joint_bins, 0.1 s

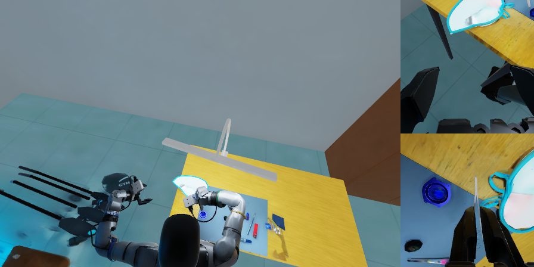R joints -88 -35 91 -5 26 51 47, 271 -51 59, 5 4 -100, 94 34 7, 7. L joints -23 78 -16 13 -39 15 -66, 293 228 133, 38 -67 -64, -86 -50 2, 82. Camera -56 -37 1079, 62 -1 -78, 1 -100 2

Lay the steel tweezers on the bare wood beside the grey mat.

122 134 137 122 115 110 132 0 128 128 128 128 128 128 128 255
